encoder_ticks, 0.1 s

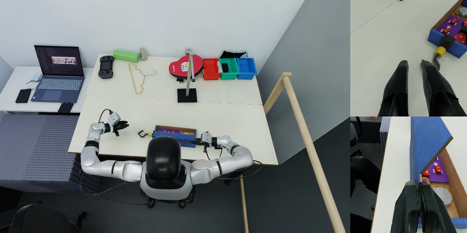R joints -51 -85 101 1 60 -49 45, 210 -125 108, 12 93 -35, 99 -9 11, 3. L joints -18 85 -31 15 -61 -1 -61, 297 240 128, 49 -71 -51, -82 -58 2, 14. Camera -186 -34 1072, 49 1 -87, 3 -100 1
1463,1081,3201,2054,2735,1495,2558,3,1844,3020,1692,2221,1353,2035,1351,14

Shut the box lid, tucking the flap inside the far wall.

1430,1105,3199,2101,2848,1570,2685,0,1844,3020,1692,2221,1353,2035,1351,14
